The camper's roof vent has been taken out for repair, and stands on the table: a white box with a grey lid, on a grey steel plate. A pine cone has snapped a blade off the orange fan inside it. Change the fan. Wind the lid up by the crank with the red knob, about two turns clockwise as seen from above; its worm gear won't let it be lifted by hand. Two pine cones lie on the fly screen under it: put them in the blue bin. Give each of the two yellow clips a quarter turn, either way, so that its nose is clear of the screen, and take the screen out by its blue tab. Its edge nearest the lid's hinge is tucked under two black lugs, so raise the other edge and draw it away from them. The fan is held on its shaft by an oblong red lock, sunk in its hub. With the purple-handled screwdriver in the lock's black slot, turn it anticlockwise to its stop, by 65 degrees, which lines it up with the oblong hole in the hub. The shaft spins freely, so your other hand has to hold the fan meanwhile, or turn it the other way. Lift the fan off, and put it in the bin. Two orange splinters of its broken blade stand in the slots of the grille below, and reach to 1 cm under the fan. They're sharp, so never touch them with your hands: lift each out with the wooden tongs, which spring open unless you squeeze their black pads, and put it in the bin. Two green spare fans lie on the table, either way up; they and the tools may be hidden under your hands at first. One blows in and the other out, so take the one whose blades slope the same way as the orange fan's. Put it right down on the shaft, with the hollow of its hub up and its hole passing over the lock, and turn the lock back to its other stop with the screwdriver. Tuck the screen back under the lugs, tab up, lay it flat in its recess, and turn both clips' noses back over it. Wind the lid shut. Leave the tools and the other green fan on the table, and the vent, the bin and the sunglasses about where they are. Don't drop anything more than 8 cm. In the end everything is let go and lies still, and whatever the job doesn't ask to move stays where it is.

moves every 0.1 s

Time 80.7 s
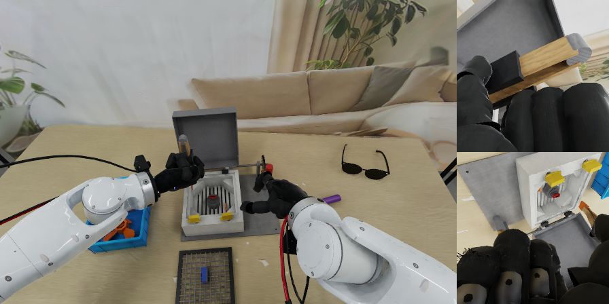C547 R509627329420555524456473414051e599601242 L462627365496542591600496506032e385590255

L445486502505493501490
L423497503505490502490
L408499504506488501490
L414506504506488502490
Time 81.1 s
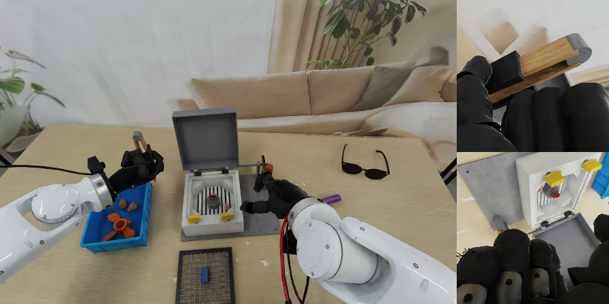C547 R509627329420555524456473414051e599601242 L431624367483534593598496519032e377583248

L429509503505490502490
L454517501503494501490
L468524501501495501490
L485541500
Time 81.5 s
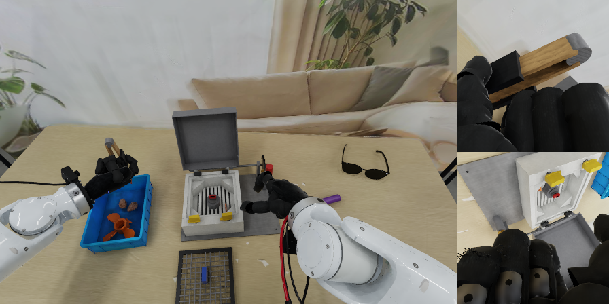C547 R509627329420555524456473414051e599601242 L414631369475529592596496527032e377583246

L492555499
L496552498
L496540500
L498520501500499500514
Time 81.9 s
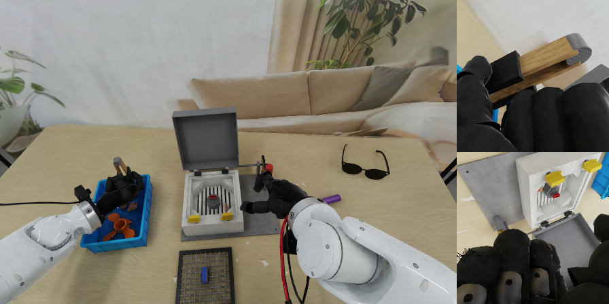C547 R509627329420555524456473414051e599601242 L412649368475530592596496528032e383592249

L499507500500499500512
L499499501501500500507
hold
hold
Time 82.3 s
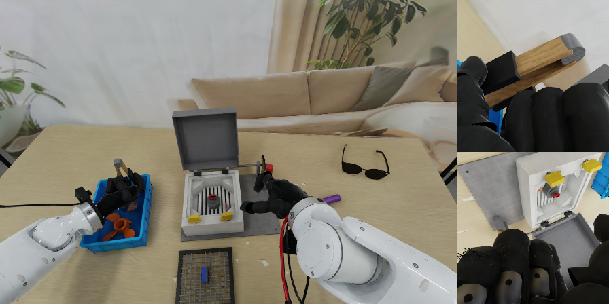C547 R509627329420555524456473414051e599601242 L412650368474530592596496528039e384592249

hold
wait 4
L501475500
L501450500
L515446499499502500500
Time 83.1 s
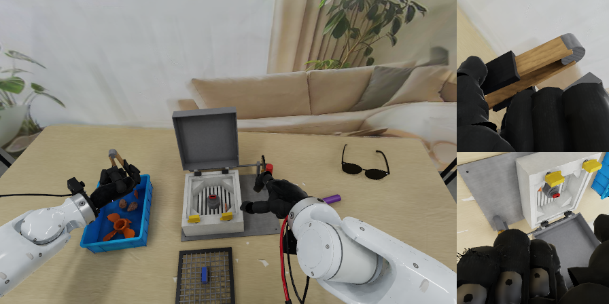C547 R509627329420555524456473414051e599601242 L412638369474530592596497528039e379587247

L531460496497503499500
L552477493494505498500
L563488493492507498500
L570493493492508498500
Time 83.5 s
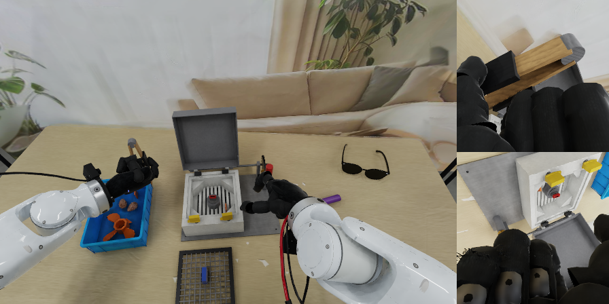C547 R509627329420555524456473414051e599601242 L432630366481539590598498522039e378584248

L570495494492507498500
L570500494491507497500
L570503494491508497500
L569508494491507498500
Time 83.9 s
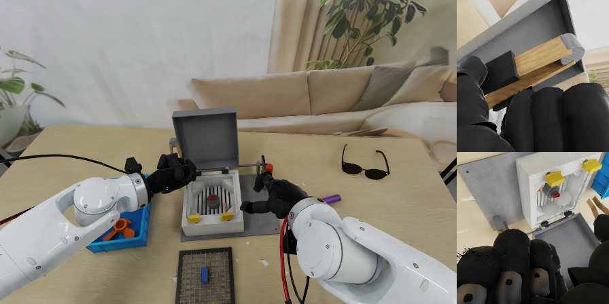C547 R509627329420555524456473414051e599601242 L461631364490552585599497513039e386591255

L568511494492507498500
L567514494492507498500
L565517494491506499500
L538511497494504499500
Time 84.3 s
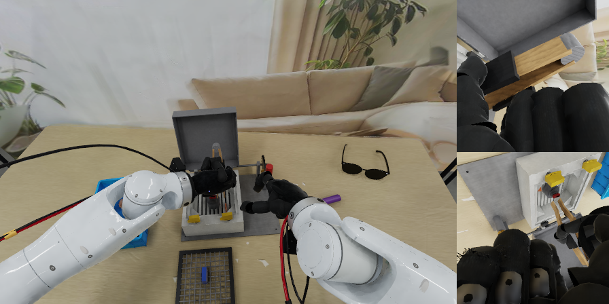C547 R509627329420555524456473414051e599601242 L487636361500561579600495504039e397598263

L511504499
L496503502
hold
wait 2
L499511500
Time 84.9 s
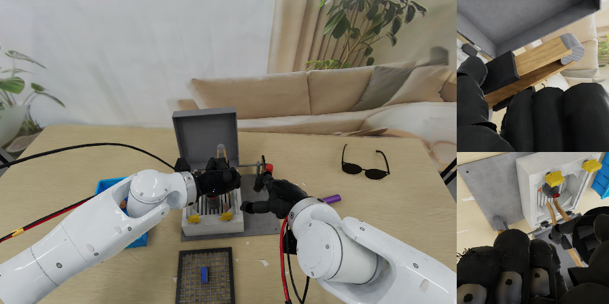C547 R509627329420555524456473414051e599601242 L488637361500562579600495504039e399598264

L499521500
L500528499
L501529497
L500525497
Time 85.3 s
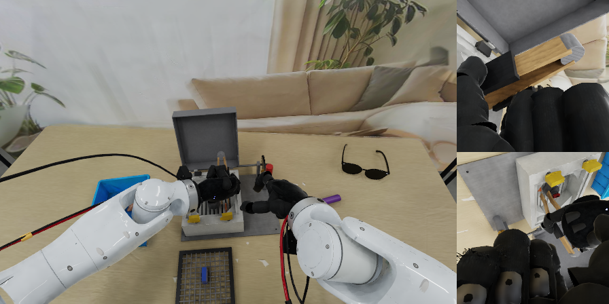C547 R509627329420555524456473414051e599601242 L488646362500561579600495504039e401600264

L500521497
L501518498
L501517498
L501511498500500500474
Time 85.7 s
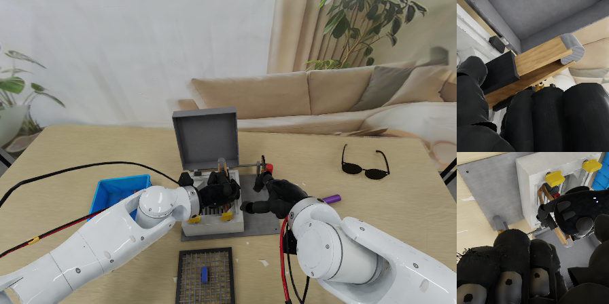C547 R509627329420555524456473414051e599601242 L487652362500561579600495504036e403601264

L501505498500500500474
L501502498500500500486
L500503498499499501486
L500503498499499501486
